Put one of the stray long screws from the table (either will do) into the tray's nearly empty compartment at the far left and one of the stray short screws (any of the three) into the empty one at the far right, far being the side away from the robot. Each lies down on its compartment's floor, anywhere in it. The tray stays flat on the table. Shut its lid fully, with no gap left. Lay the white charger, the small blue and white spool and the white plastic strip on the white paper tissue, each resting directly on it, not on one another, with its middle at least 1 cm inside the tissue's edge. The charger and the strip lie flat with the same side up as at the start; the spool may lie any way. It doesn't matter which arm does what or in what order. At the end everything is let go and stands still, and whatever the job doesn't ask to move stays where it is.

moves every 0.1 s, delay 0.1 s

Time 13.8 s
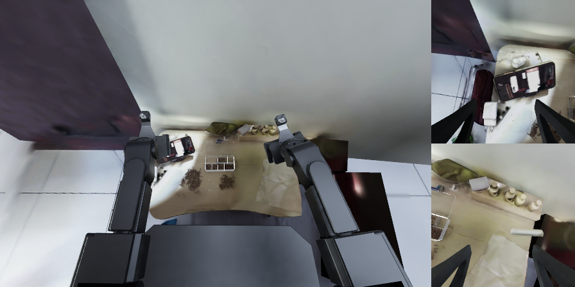C560 R554646330495579561594483530072e581607226 L449646330487581557599506513067e446610225

R484514478491492496500 L517515479491496495495
R484515477491492496492 L517517477490495495491e507501495
R482517475490491496492 L516520475488494496491e505500497
R483516477491492496500 L518520479489498496495
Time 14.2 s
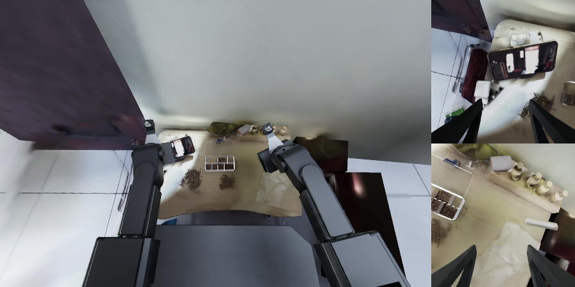C560 R547651322493587549589483543059e581607226 L454651322488589544598503522052e451610223

R483517476490493496491 L517522476488496495490
R480520474488492496491 L521523473487494494490
R479519477490492497500 L520521476489496495495e505500498
R477519477490492497492 L517522475488496495491e500500499
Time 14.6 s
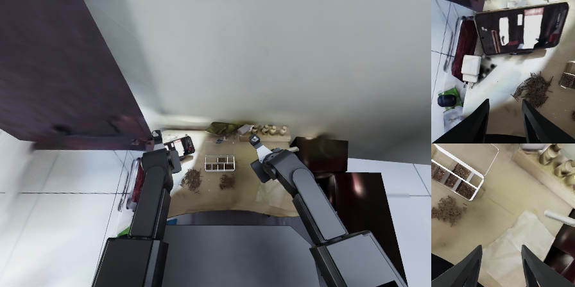C560 R539657313493593535582485556047e580608227 L462660312492596527596500529039e454610222

R476519475488492496492 L515523474487497495490
R478517479490493498500 L510520478489496497494
R476516480490492498492 L512521478488495496490
R478518477488491496492 L517522477487494494490e502500505
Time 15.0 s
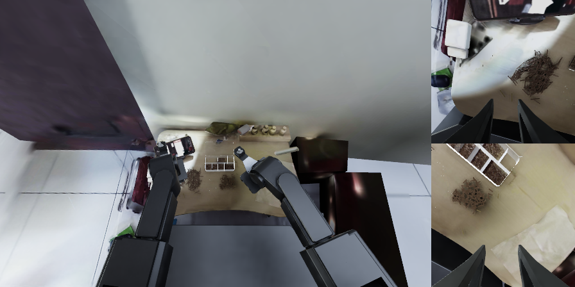C560 R532664303495598520574490566035e576608228 L465667303495599511594501534024e455610223

R478515482490493497495 L515519482489495495495e497500508
R478513487491493498491 L508520490494500499500
R482512489491492498491 L500520497
R485513490492493497500 L499520496
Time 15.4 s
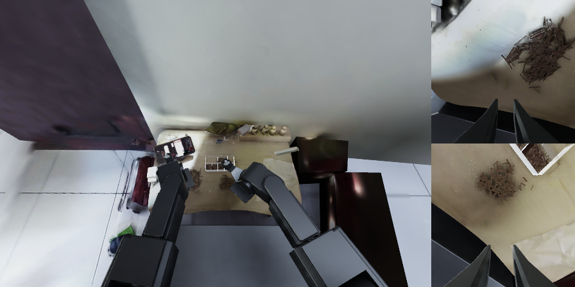C560 R526669296498600507567496574024e573609229 L471674297500600501592500539018e456610223

R488508494495496499500 L501514495
R491508497497498500500 L501506498e489499505
R494509499 Le487499506
R494509500 L495498504501503502500
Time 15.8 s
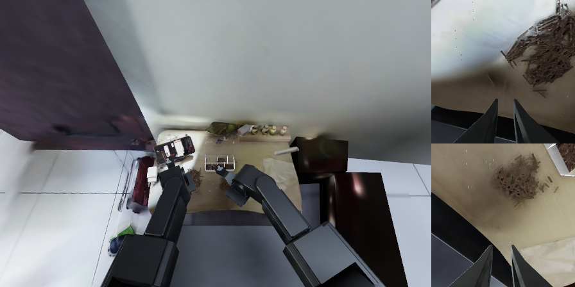C560 R523674293499600500563500577021e571609232 L472679295501600499592499539018e455610224

R494508500 L495498504
R494507500 L497499504
R495506501 L498498504
R495506501 L498499503e489499506
